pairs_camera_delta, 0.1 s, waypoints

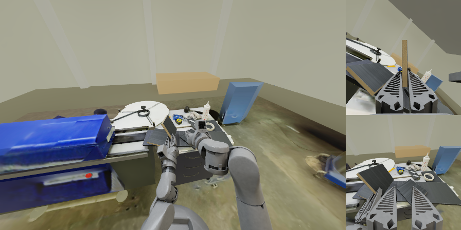R 120 113 639, -4 -3 100, 100 1 4, 53. L -13 154 714, 4 -54 84, 84 -43 -31, 19. Base. Camera 682, 1 -82 -57

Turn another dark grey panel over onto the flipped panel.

R: position x=+15 y=+16 z=+60 rotation rx=-3.0 ry=-4.3 rz=-4.6 grip=+1 | L: position x=-44 y=+33 z=+8 rotation rx=-0.6 ry=+17.2 rz=-25.0 grip=-19 | base forward=-1 left=+0 turn_left=+0.0
